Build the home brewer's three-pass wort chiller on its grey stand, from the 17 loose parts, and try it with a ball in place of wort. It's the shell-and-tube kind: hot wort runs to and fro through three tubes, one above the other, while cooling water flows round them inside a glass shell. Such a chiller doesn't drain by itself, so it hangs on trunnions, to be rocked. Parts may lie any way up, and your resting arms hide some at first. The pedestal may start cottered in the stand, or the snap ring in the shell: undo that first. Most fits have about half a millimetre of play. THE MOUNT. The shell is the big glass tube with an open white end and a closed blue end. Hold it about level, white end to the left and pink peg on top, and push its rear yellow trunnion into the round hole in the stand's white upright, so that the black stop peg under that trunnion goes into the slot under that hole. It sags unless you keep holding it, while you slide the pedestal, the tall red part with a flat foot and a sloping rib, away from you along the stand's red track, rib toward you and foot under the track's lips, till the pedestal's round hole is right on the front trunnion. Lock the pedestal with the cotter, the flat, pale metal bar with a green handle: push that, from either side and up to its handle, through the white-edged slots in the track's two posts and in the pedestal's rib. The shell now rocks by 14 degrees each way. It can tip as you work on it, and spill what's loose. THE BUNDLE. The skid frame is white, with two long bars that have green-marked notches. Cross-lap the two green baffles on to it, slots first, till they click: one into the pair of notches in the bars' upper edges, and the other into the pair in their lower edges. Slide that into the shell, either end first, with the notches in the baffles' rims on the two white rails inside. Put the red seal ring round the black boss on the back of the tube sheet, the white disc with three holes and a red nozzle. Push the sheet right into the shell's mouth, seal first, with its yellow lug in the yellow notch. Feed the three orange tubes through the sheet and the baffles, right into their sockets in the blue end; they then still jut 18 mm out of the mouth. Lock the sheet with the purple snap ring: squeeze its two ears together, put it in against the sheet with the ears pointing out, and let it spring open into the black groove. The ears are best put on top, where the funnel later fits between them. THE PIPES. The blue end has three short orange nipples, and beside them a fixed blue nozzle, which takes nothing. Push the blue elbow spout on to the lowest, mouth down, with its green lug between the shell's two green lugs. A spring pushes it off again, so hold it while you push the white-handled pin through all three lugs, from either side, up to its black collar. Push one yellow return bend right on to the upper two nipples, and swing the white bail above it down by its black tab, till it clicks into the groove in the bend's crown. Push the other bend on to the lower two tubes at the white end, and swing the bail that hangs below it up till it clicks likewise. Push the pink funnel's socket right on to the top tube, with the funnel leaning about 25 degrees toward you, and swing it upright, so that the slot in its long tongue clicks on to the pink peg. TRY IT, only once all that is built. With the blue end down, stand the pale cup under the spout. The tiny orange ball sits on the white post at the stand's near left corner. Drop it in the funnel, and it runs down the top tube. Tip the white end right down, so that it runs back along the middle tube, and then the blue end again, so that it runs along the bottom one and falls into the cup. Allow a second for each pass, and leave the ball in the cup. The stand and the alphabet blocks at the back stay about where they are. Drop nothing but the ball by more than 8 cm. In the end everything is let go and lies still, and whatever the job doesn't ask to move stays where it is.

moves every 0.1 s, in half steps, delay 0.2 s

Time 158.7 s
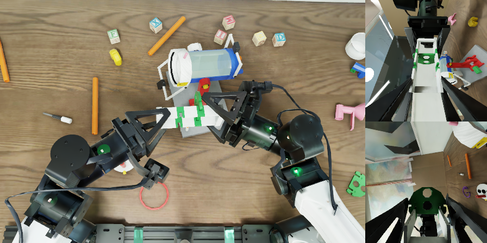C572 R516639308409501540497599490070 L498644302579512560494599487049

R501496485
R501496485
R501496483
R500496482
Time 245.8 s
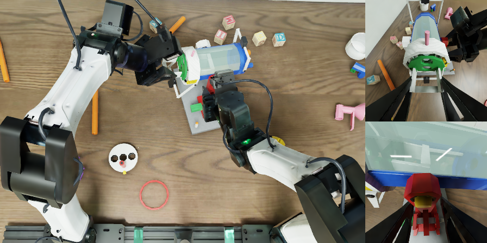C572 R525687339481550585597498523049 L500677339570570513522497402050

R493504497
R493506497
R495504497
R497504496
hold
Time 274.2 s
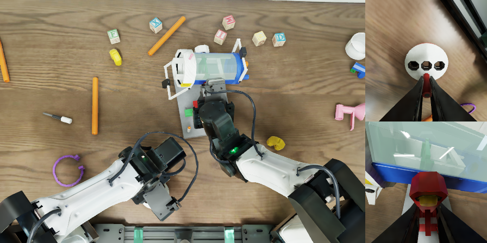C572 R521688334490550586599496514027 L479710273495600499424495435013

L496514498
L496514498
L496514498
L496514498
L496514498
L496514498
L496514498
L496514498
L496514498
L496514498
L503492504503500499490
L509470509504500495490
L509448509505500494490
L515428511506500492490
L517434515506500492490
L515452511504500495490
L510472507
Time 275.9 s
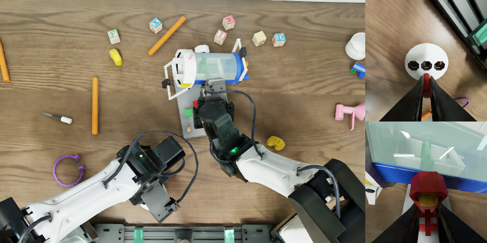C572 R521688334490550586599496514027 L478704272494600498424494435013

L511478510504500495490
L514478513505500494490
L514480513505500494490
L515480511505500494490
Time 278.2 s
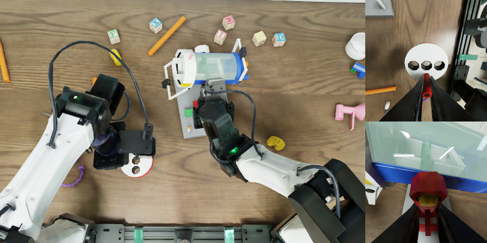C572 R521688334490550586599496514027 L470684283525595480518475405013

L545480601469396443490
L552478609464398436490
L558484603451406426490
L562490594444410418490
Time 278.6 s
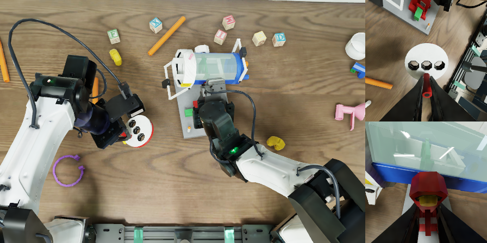C572 R521688334490550586599496514027 L476681300553585495557460428013

L557480589436422412490
L550472577426432403490
L534474567416444402490
L524474556409456402490
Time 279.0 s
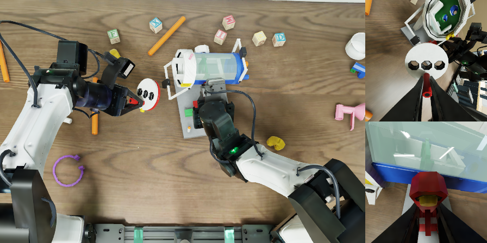C572 R521688334490550586599496514027 L485676322580559513559429462013

L540470519421480418490
L561466484436500434490
L559478477454506458490
L553498481462504478490
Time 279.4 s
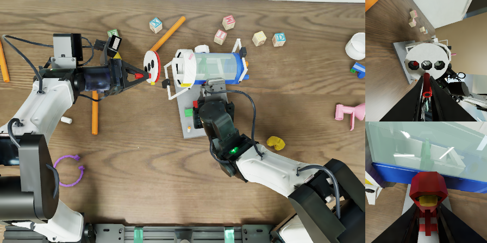C572 R521688334490550586599496514027 L490667334594528520530405490013

L529512485470502488490
L512518484477502493490
L505522485483502494490
L504522486488504497490
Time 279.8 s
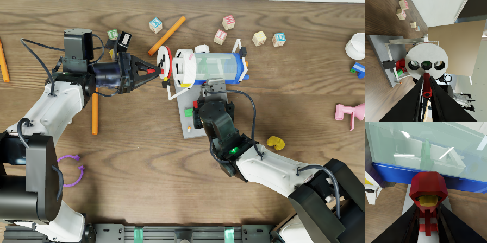C572 R521688334490550586599496514027 L496664334596522516522402501013

L504522486491504496490
L504522486493504497490
L504520486493504497490
L502514490495504497490
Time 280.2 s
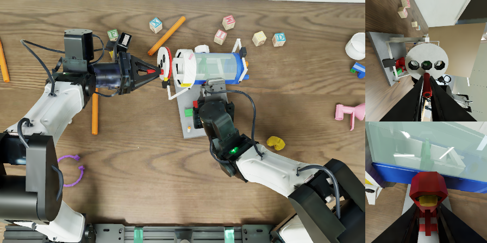C572 R521688334490550586599496514027 L496664334596522516521402504013

L503506495
L502502496
hold
hold
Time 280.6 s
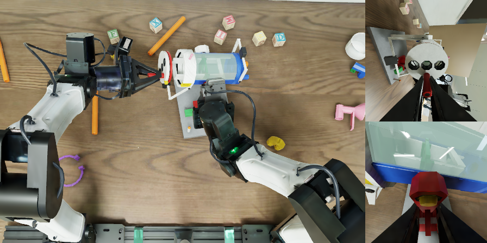C572 R521688334490550586599496514027 L496666333597521514520402506013

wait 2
L505502498
L507502499
L512502499
L513500502503498499490
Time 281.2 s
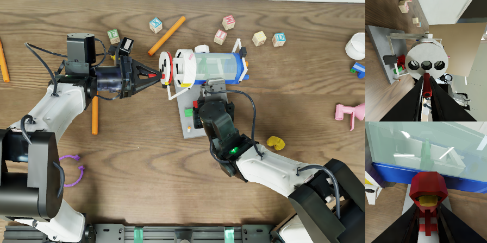C572 R521688334490550586599496514027 L497666332597521513520402506013

L514502502
L514504504
L510502507495494502490
L508504511496494503490
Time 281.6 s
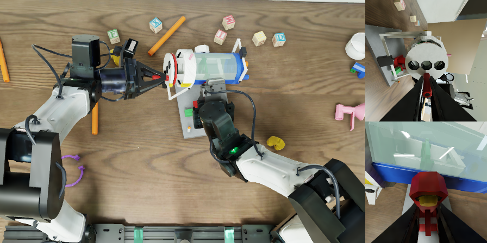C572 R521688334490550586599496514027 L499666331597519512519402502013

L506506512496494503490
L506506512496494503490
L503506512496492503490
L501504512498492504490
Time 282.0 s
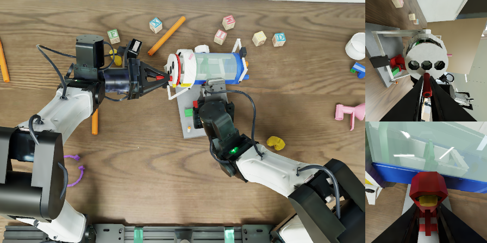C572 R521688334490550586599496514027 L501666331598518511518402503013

L498506510496492505490
L498504510497492505490
L497504512498494504490
L498502510498494504490
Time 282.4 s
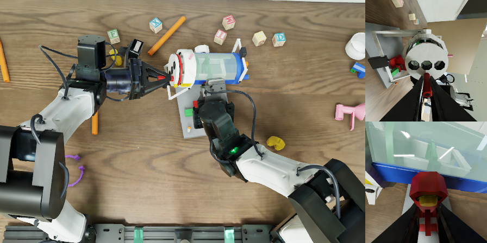C572 R521688334490550586599496514027 L501667332598519512518402503013

L496502509498494504490
L497500507
L497498505
L499496502
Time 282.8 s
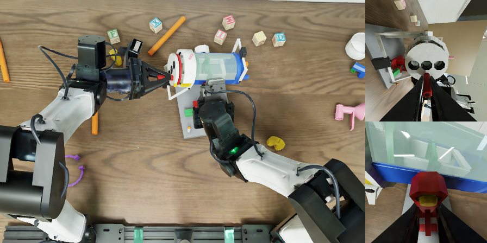C572 R521688334490550586599496514027 L501668333597520514520402504013

L499494502
L499494502
L500494500
L500494500
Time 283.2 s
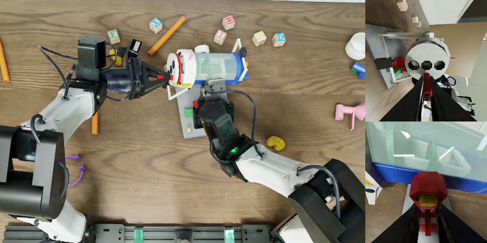C572 R521688334490550586599496514027 L501668333597521514520402505013

L500494500
L500494500
L500494500
L504494502
L505492503
L507492503503502499490
L510492502
L512490503
L511490505505502498490
L508490506505502498490
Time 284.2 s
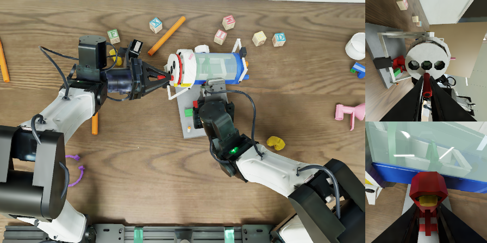C572 R521688334490550586599496514027 L502668332597521514520402506013

L506492505
L506494505
L505494504
L505494504
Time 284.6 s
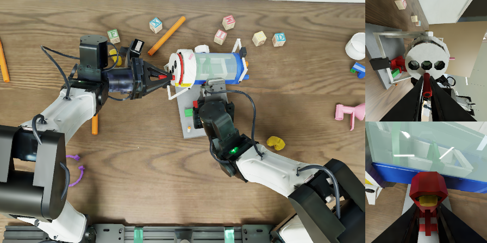C572 R521688334490550586599496514027 L502667333597520514520402505013

L505494504
L503496504
hold
hold
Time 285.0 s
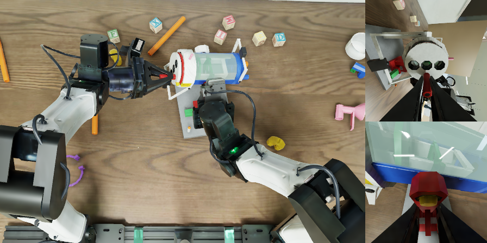C572 R521688334490550586599496514027 L503666333597520513520402503013

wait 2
L501506503
L501508503
L500510500
L501510498
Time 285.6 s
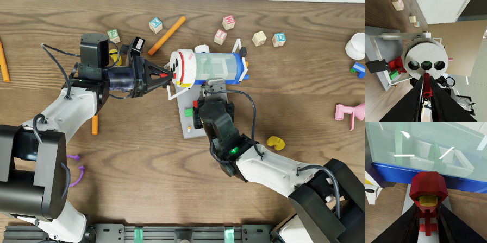C572 R521688334490550586599496514027 L503667333597520514520402503013

L501508498
L502508496
L500508496
L500508496
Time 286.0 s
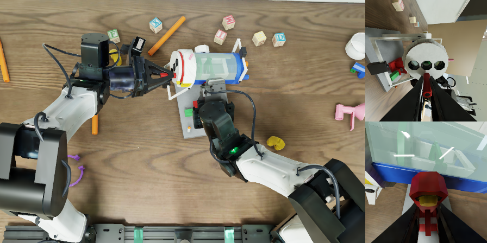C572 R521688334490550586599496514027 L503667334597520513519402502013

L500508496
L500508496
L500508496
L500508496
L500508496
L500508496
L499506497
L500506496
L499506497
L499506497
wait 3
L501500498
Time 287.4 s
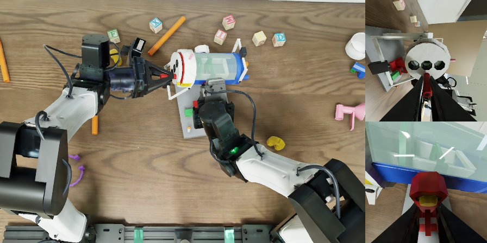C572 R521688334490550586599496514027 L503668333597520513519402503013

hold
L502498496
L504498497
L504498497
L506498496
L506498496
L506498496
L506498496
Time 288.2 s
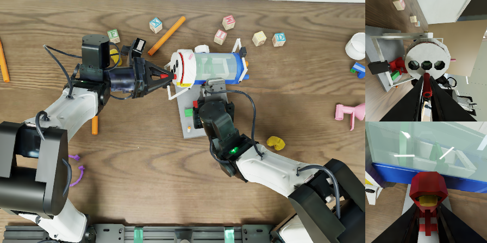C572 R521688334490550586599496514027 L503668333597520513519402503013

L506498496
L504496497
L504496497
L504496497
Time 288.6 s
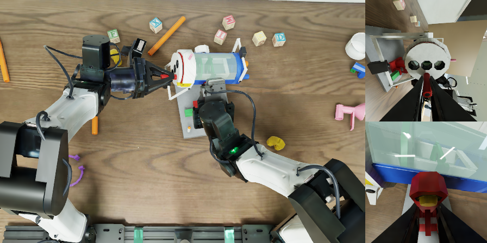C572 R521688334490550586599496514027 L504668333597520513519402503013

L503496499
L501496498
L501496498
L501496498
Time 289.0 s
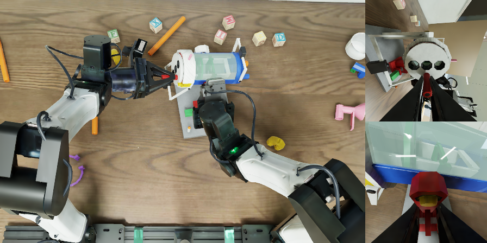C572 R521688334490550586599496514027 L504668333597520513520402504013

L501494498
L499494497
L499494497
L501496498
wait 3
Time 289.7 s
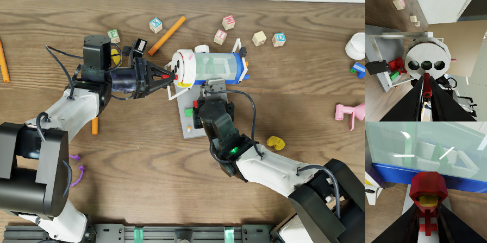C572 R521688334490550586599496514027 L504668333597520514520402504013

L500498504500498500490
L502498510500496500490
L504498511
L505500509
L506500507501498498490
L508498506
L509502504501502498490
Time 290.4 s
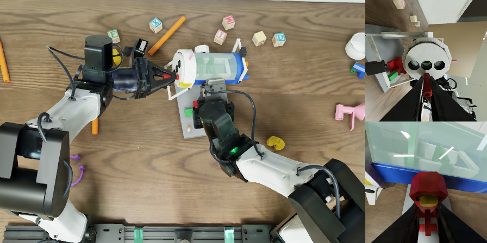C572 R521688334490550586599496514027 L505668333597520514519402504013

L510506502
L508506502
L508506502
L505504503
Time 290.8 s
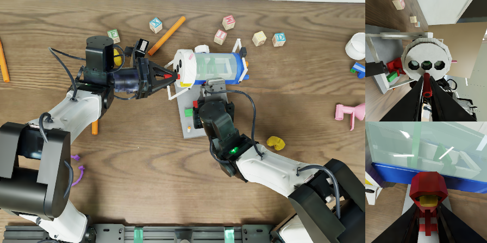C572 R521688334490550586599496514027 L506668334597520515519402504013

L506506501
L505504503
L505504503
L505504503
L504504502
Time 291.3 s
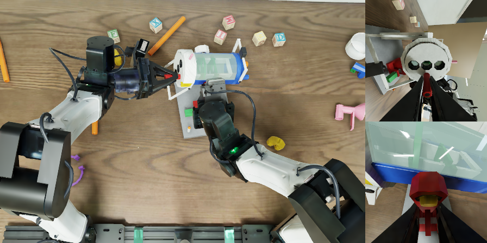C572 R521688334490550586599496514027 L506668334597519515519402504013

hold
hold
hold
hold
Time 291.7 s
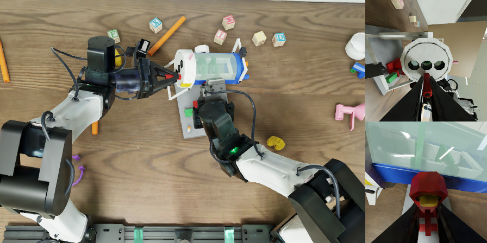C572 R521688334490550586599496514027 L506668334597519514518402504013

hold
hold
hold
hold
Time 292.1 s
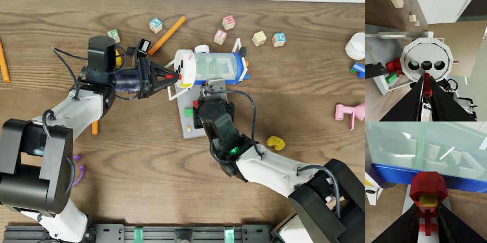C572 R521688334490550586599496514027 L506669334597519514518402504013

hold
L502500501
L504502500
L508502502
L510504502
L513506502
L514506502
L514508502
L516508503
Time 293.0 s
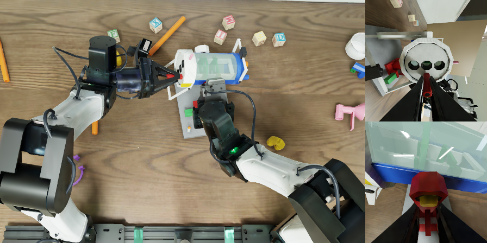C572 R521688334490550586599496514027 L507668334597518513518402503013

L514506502
L512506503
L508506502
L508504502
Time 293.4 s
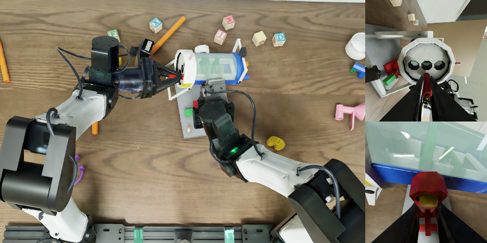C572 R521688334490550586599496514027 L508669334598518513518402503013

L508504502
L508504502
L508504502
L508504502
L508504502
L507504503
L507504503
L508504502
L508504502
L508504502499498502522
L508504502499498502522
L505504503499498502516
L496502503
L495500502
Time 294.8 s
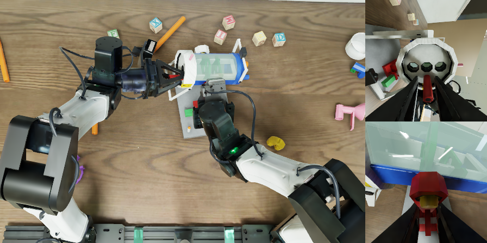C572 R521688334490550586599496514027 L510669334597519513519402503033

L495500502
L496500503
L496500503
L496500503
L496500503
L496500503
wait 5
L482482496504500497500
L468464493507502494500
L459462487507502494500
L453456487511502496500
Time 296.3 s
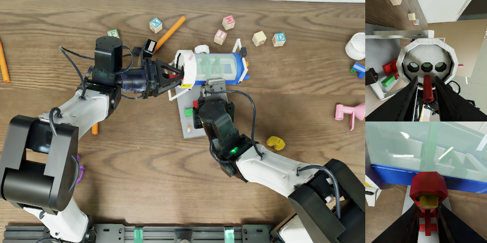C572 R521688334490550586599496514027 L509670334597519513518402506033

L453452487517502497500
L452452488523502498500
L451464488528492511500
L448478484532482522500
